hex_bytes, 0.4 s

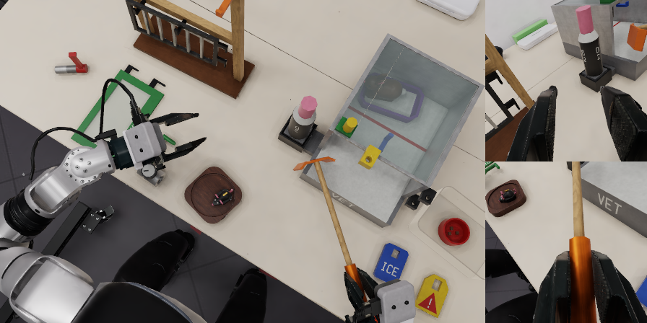R 178 739 -10, -34 52 79, 94 18 28, 17. L -76 686 220, 91 18 38, 33 27 -90, 35. Camera 849, 0 97 24, 100 0 0

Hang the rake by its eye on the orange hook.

8B56A09C2A568008D5FFF83F91080185A88FA8D930
